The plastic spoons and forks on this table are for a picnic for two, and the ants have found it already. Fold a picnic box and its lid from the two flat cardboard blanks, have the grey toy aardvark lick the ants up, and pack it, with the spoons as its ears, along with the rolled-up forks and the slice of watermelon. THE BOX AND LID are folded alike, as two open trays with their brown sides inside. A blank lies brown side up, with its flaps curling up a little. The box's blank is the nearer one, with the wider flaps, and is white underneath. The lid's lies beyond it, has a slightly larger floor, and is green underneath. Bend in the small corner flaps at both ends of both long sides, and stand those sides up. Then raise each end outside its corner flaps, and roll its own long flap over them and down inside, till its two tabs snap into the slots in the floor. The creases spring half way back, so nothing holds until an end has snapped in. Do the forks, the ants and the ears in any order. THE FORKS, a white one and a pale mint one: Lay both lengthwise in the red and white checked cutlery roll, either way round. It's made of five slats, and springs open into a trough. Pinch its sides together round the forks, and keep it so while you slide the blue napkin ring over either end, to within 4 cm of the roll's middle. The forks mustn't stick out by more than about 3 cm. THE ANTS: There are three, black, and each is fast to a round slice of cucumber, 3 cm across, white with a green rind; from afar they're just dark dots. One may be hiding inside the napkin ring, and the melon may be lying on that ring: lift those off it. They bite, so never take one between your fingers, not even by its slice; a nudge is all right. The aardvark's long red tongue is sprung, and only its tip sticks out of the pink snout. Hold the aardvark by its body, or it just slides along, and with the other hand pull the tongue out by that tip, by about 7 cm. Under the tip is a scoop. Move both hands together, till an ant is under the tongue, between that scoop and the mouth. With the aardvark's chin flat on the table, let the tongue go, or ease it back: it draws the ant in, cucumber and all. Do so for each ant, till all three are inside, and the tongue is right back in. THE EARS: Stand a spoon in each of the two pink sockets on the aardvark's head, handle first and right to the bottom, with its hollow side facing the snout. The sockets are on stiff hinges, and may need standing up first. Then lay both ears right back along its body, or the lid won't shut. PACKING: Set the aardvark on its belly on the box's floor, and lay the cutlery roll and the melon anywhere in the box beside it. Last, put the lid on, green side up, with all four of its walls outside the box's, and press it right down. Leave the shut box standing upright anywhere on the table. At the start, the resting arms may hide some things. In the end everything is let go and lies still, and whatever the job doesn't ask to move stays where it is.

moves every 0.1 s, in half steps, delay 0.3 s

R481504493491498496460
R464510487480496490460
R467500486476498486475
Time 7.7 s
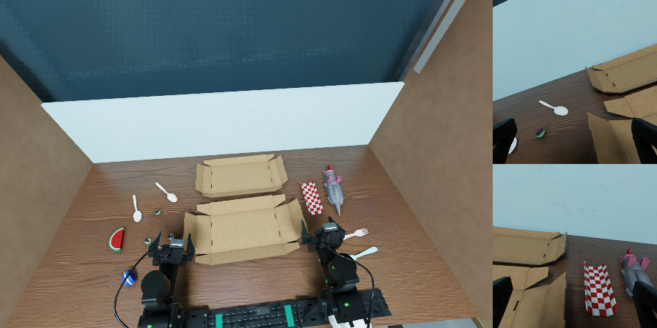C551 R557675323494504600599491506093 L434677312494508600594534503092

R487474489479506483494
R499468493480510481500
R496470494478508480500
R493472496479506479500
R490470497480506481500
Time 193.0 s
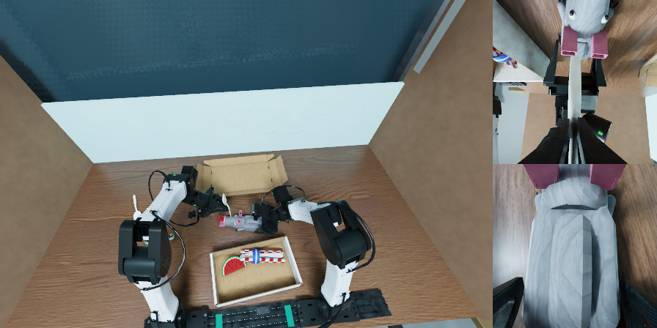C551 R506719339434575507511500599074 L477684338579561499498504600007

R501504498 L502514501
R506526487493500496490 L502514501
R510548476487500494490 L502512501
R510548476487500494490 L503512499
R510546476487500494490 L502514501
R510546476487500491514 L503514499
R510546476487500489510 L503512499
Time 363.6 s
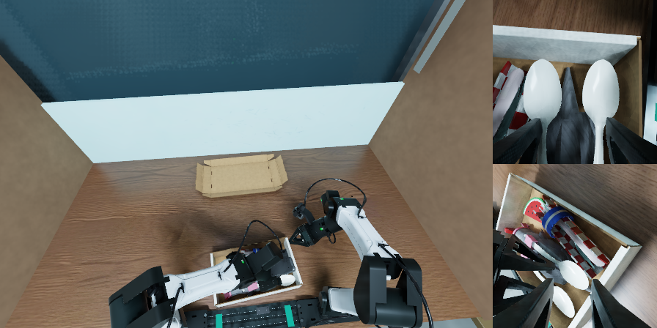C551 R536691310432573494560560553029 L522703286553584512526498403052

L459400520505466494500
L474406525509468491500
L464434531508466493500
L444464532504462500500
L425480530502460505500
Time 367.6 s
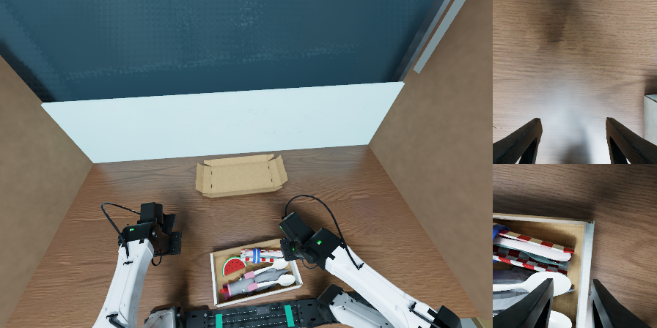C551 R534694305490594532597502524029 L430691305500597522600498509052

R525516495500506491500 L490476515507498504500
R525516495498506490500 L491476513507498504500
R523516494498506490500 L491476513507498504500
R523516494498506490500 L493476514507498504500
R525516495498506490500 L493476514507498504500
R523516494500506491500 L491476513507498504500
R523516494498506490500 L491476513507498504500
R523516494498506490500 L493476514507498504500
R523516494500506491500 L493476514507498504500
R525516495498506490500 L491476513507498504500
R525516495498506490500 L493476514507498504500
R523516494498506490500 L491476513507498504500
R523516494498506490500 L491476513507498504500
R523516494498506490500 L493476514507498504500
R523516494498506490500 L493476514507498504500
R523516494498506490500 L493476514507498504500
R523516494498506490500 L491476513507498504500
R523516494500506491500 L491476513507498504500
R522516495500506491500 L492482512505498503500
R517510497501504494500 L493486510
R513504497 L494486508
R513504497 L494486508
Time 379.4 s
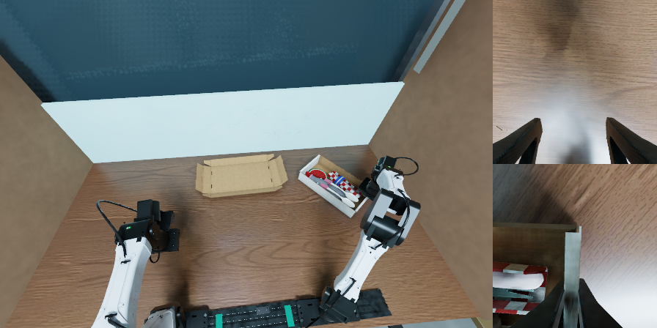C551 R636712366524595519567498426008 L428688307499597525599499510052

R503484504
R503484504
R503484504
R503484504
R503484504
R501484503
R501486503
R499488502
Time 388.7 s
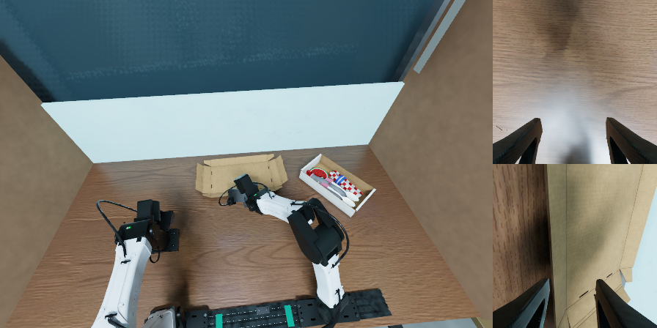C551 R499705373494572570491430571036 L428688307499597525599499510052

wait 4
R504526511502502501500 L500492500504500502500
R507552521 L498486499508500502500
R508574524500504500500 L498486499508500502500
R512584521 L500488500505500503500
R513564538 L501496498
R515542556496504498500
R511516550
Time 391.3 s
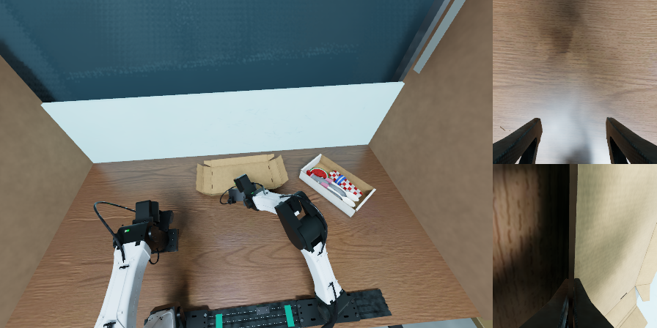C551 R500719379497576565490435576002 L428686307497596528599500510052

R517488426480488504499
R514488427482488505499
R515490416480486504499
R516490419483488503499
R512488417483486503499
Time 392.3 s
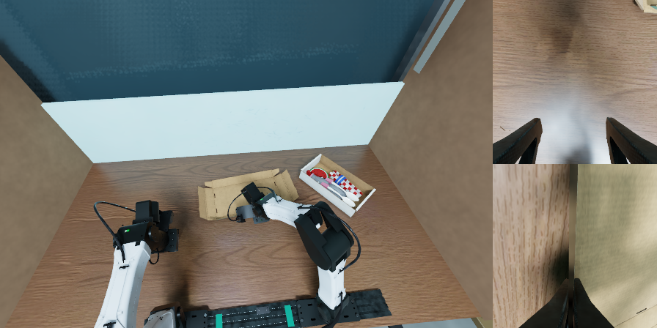C551 R508717351496591541479459589002 L428686307497596528599500510052

R518496410479486501499
R520498405479486501499
R517498412481488502499
R516498419481488502499 L522510482498500499460
R516500423481490502499 L546518465495498497460
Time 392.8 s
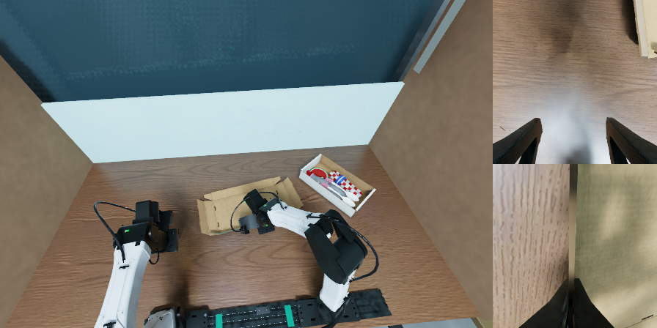C551 R512716337496595530473470591002 L428686307497596528599500510052

R518500419481490502499 L560524451492496498469
R513500433483492503499 L543520463494492499488
R513502433484492501499 L545518464497488501500
R515504429482492500499 L553516461499486502500
R517502421478492500499 L562516455500486500500
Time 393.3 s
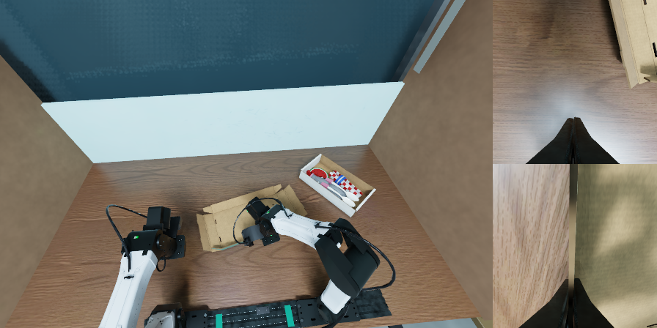C551 R515715325498598520467480592002 L436688302499597526600499507001

R515502438484494501499 L539510470500482500500
R513502442486494502499 L537514471496480503500
R516504436486494502499 L545518467495480506500
R518504428484494501499 L554522462495482506500
R515504443487496503499 L532516476497478505500
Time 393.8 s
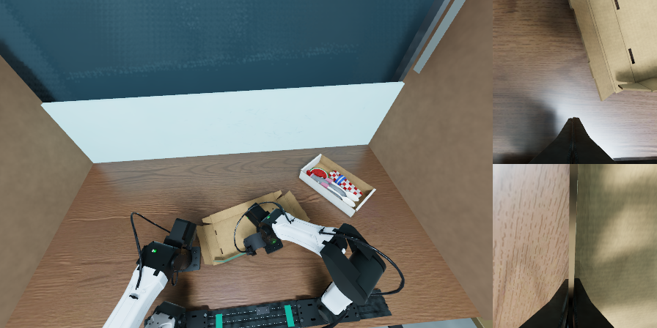C551 R517715316500599512462489592002 L449691294500597526600499507000

R512506453491498505499 L524518483500478504500
R511508456493498505499 L523520485502482505500
R511510454493498505499 L526522484500486504500
R510510458493500505499 L523520489503486504500
R509508464495502506499 L521516495504486502500
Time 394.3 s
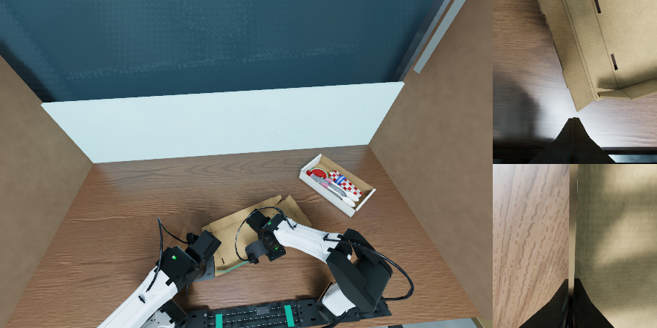C551 R519715309501600508458493590002 L459693287497597523599500510000

R506508470495502506499 L515514496504488502500
R505508471495502506499 L512512499504490502500
R503506475495502506499 L505510503503492504500
R505506476495502506499 L500506504503494504500
R504504478495502506499 L499506506
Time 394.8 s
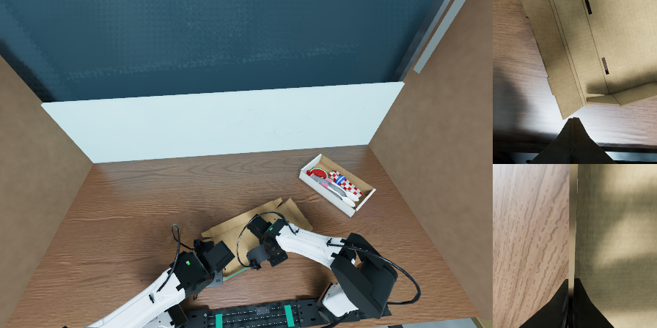C551 R520716305502600507456494590002 L465696284496597523599501514000

R501504480495502506499 L500500509
R499502484495502506499 L503494513504498500500
R495500487495502506499 L506490514
R495500488495502506499 L508488515505498498500
R495500488495502506499 L508486515505498498500
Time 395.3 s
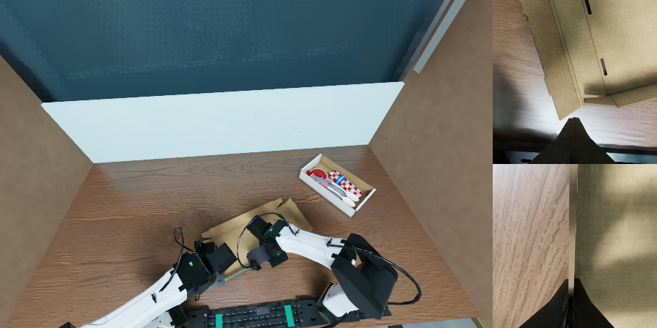C551 R520716304502600507456494590002 L465697283495597523599501516000

R495500488495502506499 L508488515505498498500
R495500488495502506499 L508488515505498498500
R495500488495502506499 L508488515505498498500
R495500488495502506499 L508488515505498498500
R495500488496502504499 L508488515505498498500
R498500490 L508488515505498498500
R499500493 L505490512
R501500494 L504494506
R500500496 L502496505
R500500496 L503496504
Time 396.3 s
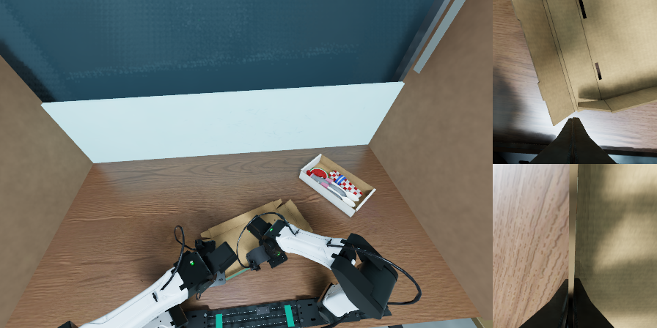C551 R519716304500600506457495590002 L466696285495597525599500516000

R500500496 L503496504
R500500496 L503496504
R500500496 L503496504
R502500496 L503496504
R502500496 L501496503
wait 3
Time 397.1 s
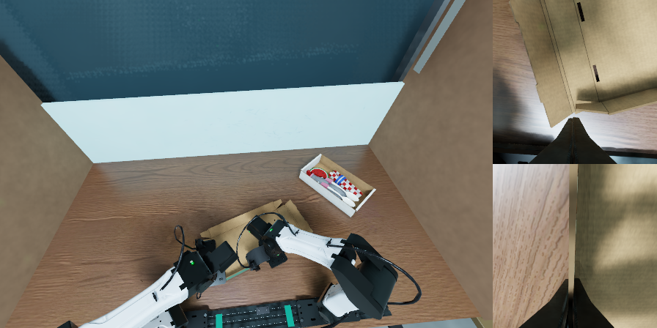C551 R519716303500600505457495590002 L466695285496597525599500517000

R504500497
R504500497
R504502497
R505502498
R505502498
R505502498
R512512493499502497499 L512518477487502498500
R521520490497502496499 L522536455476502495500
R521520490497502496499 L524538452474502494500
R516514495 L521556444466498492500
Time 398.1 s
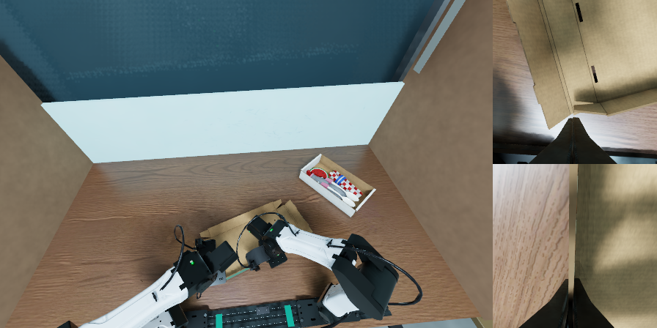C551 R519716303499600505457495590002 L466695285496597525599500517000

R514514494496502496499 L516576436458496495500
R514514494496502496499 L507568441462498497500
R513514495496502496499 L501576453470498498500
R513514495496502496499 L498586468479500498500
R512514495496502496499 L490578471483500503500
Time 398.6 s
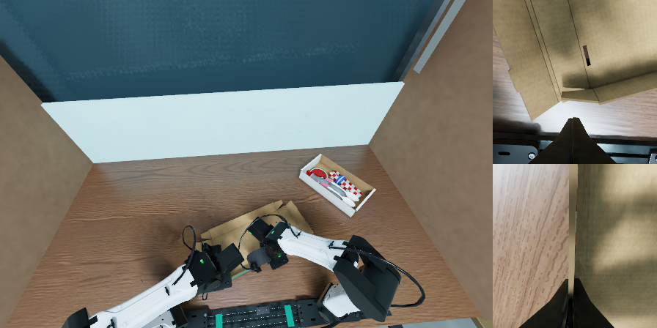C551 R519717302499600506457494590002 L471702280499599512598499517000

R512514493496502496499 L489544490486500502500
R512514495496502496499 L497512519493500496500
R513514495496502496499 L497504532495502497500
R513514495496502496499 L501500538497506496500
R512514495496502496499 L498500550497508496500
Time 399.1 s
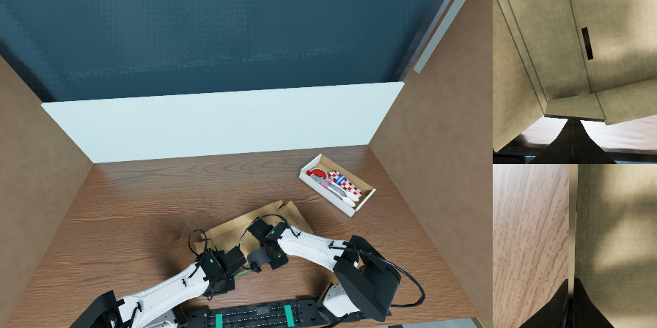C551 R519717302499600506457494590002 L473713279500600504598499519000

R512514495496502496499 L491502558497508496500
R512514495496502496499 L497502538497508496500
R512514495496502496499 L502502514497510496500
R512514495496502496499 L497472496497514496500
R512512495496502496499 L490444493496514496500
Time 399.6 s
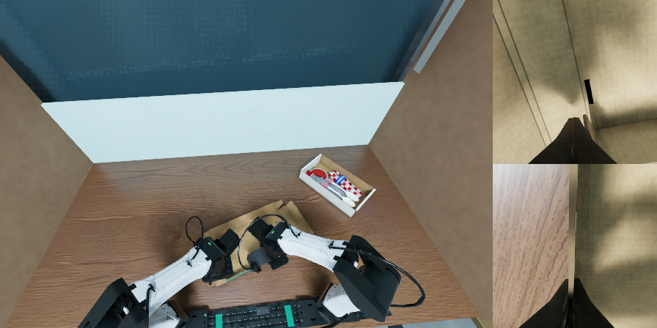C551 R520717302499600506457494590002 L470713291500600504598499522000

R510512494 L490434493496514494500
R509510495 L489448517499528488500
R509510495 L483466534498540486500
R509510495 L477484547495550487500
R509510495 L478496549493560488500
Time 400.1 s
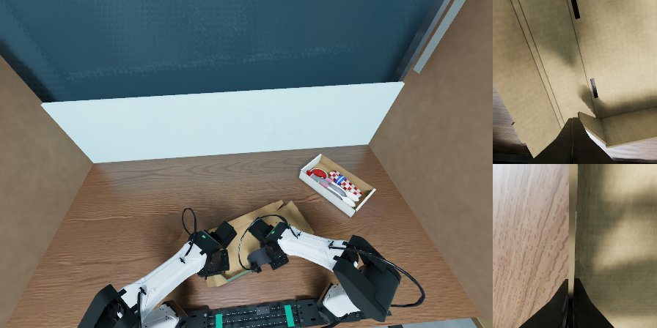C551 R520717302499600506457495590002 L468705292501600503599499516000

R509510495 L478504549491564487500
R508510497 L479504552491566487500
R506508496 L482502554492566485500
R506506496 L482504554490566484500
R505506498 L482504554490566484500
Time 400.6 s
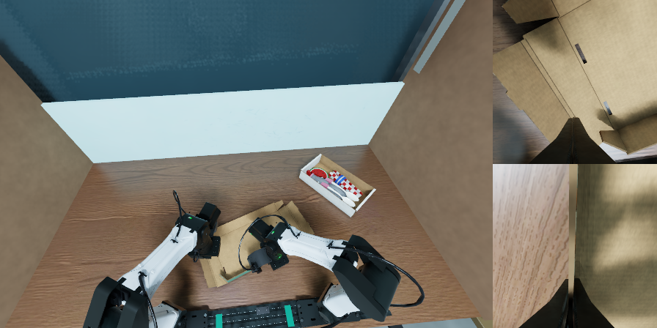C551 R520718302500600505457495590002 L460703305506600500599494490000

R505506498 L482504554490564484500
R505506498 L484502555491564482500
R505506498 L481504556491562482500
R505506498 L483504556490562484500
R505506498 L481506556490560484500
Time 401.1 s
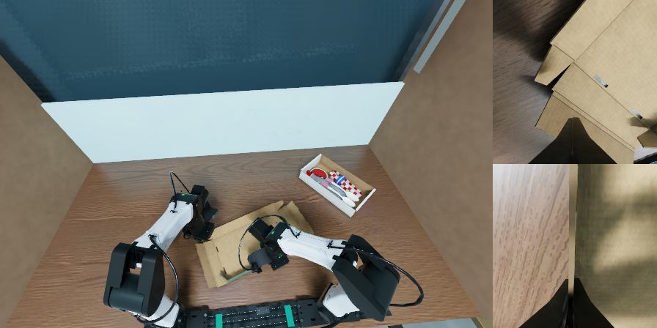C551 R520718302500600505457495590002 L454703319509599491590488457000

R505506498 L484520555490556484500
R505506498 L480536555491550487500
R505506498 L489562526492536489500
R505506498 L496578498491522491500
R505506498 L502588479492512494500
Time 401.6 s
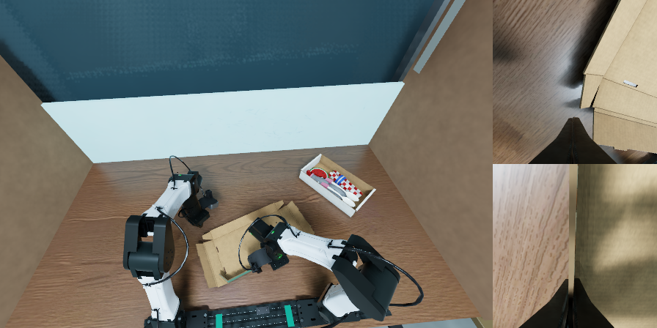C551 R520718302500600505457496590002 L448704331510598482573481434000

R505506498 L503578463487506496500
R505506498 L513546446487506494500
R505506498 L527510442494506495500
R505506498 L533492438498504495500
R505506498 L536474442503504495500
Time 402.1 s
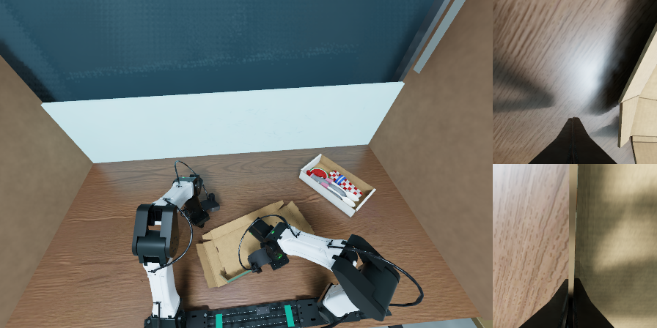C551 R520718302500600505457496590002 L447718333510597479564478427000

R505506498 L538476441501502494500
R505506498 L539484439498498495500
R505506498 L532494449496498494500
R505506498 L536498451493498492500
R505506498 L538502454493498492500
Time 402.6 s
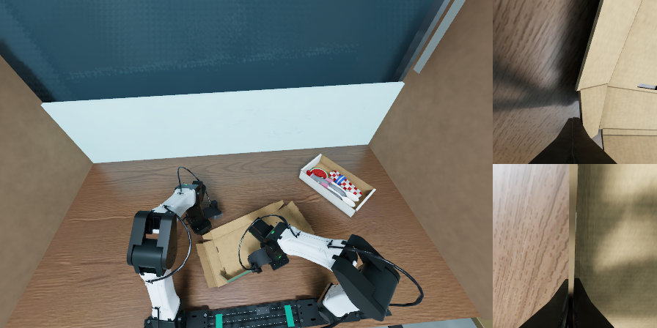C551 R520718302500600505457496590002 L450715326508598481562480424000

R505506498 L540502455493498492500
R505506498 L539502457494498490500
R505506498 L531500464494498490500
R505506498 L529500469495498491500
R505506498 L530500470495498491500
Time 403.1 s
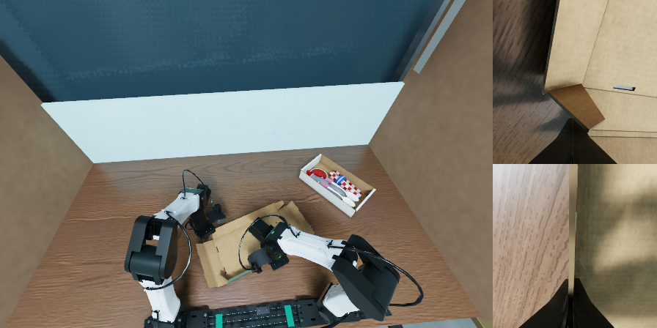C551 R520718302500600505457496590002 L454715321507598480562480424000

R505506498 L533500469495498491500
R505506498 L535500470496498489500
R505506498 L529500474496498489500
R505506498 L524500474495498491500
R505506498 L519500476495498491500
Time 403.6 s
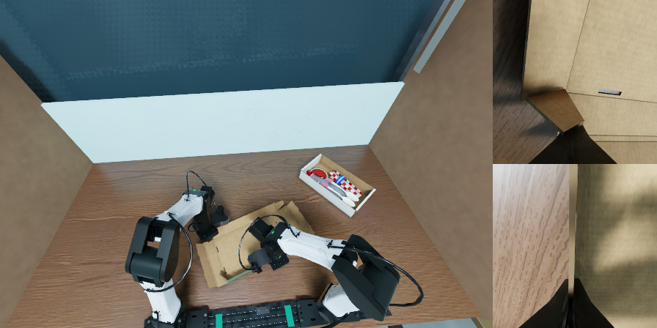C551 R520718302500600505457496590002 L457715319507598480562480424000

R505506498 L519500476495498491500
R505506498 L516500477495498491500
R505506498 L516500477495498491500
R505506498 L516500477495500491500
R505506498 L516500477495500491500
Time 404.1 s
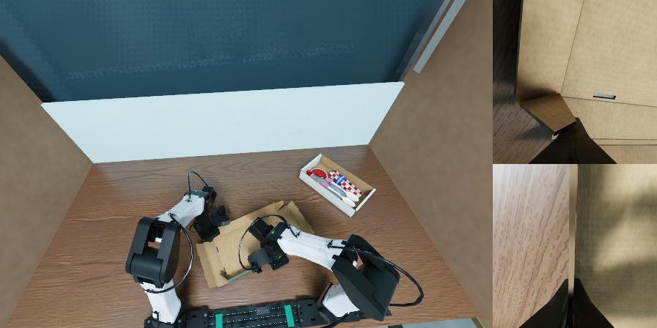C551 R520718302500600505457496590002 L458715319508598480563480425000

R505506498 L516500477495500491500
R505506498 L516500477495500491500
R505506498 L516500477495500491500
R505506498 L514500480497500492500
R505506498 L510500489
R505506498 L505500494
R505506498
R505506498
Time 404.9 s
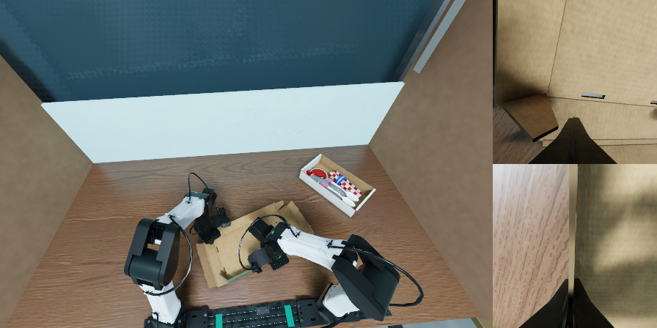C551 R520718302500600505457496590002 L460714316511597479562476425000

R505506498
R505506498
R505506498
R505506498
R505506498
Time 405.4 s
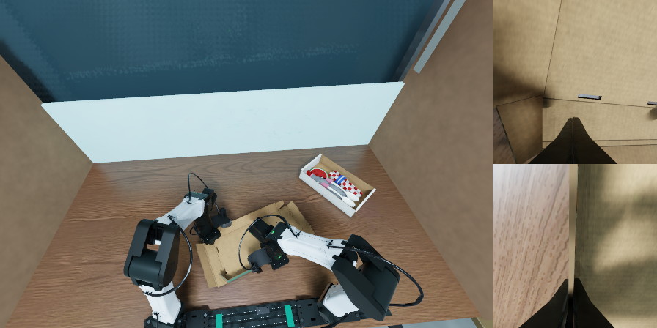C551 R520718302500600505457496590002 L460714316512597478562476425000

R505506498
R505506498
R505506498 L495470497501500498500
R505506498 L487442494504502496500
R505506498 L489440499504502496500
R505506498 L488446514517508488540
R505506498 L488454523525514481540
R505506498 L477458520530520475540
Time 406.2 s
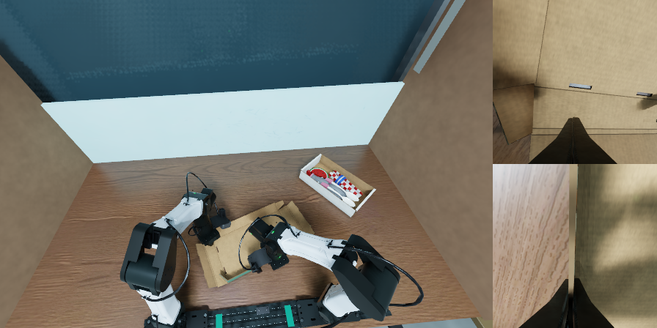C551 R520718302500600505457496590002 L460709313513597479562475425000

R505506498 L471468510529526474540
R505506498 L463486502522528473540
R505506498 L462494501520530472524
R505506498 L461498503521532470509
R505506498 L462498504524534470500
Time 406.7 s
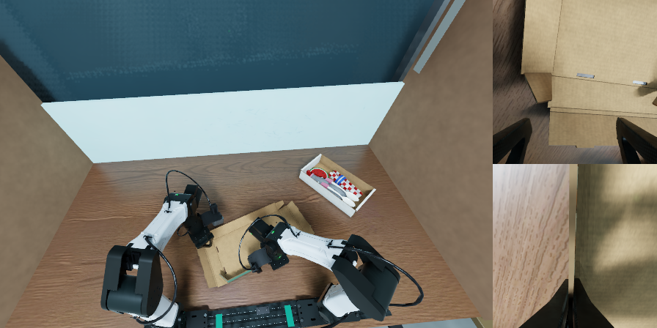C551 R520718302500600505457496590002 L456701316523597493554481418076

R505506498 L466506501520534465500
R505506498 L469514496514534462500
R505506498 L482514496510528471500
R503502499 L487520494510526471500
R500502500498500499499 L487520494510524471500
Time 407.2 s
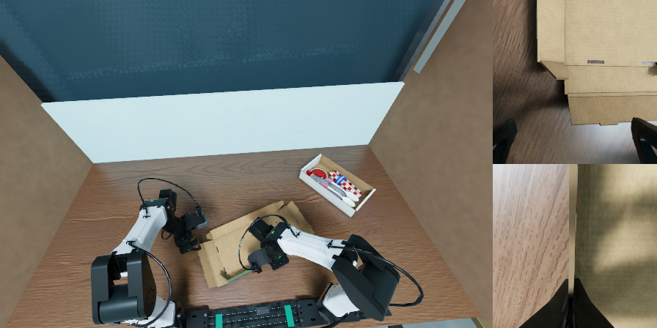C551 R520718302500600505457496590002 L445701317542591502538484409092

R499500502 L487522491507520472500
R497498501 L493524492506520474500
R496498503500500500499 L497520492507518477500
R493496505 L497522492506516479500
R493496505 L497520492506514479500
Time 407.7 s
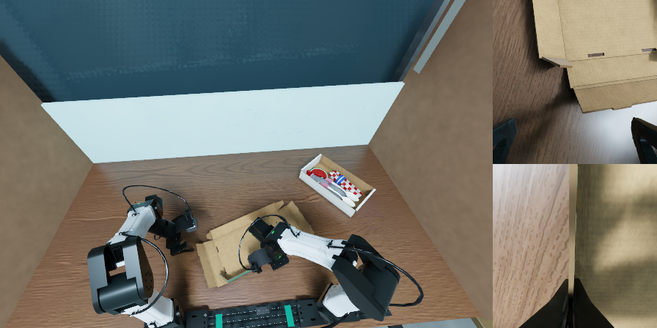C551 R520718302500600505457496590002 L442704316554584502527486405092

R493496505 L498520490504512479500
R489492508502498501499 L501516494501508485500
R487490509 L504512496501506489500
R487490509 L504508496499504493500
R487490509 L503508495497502492500
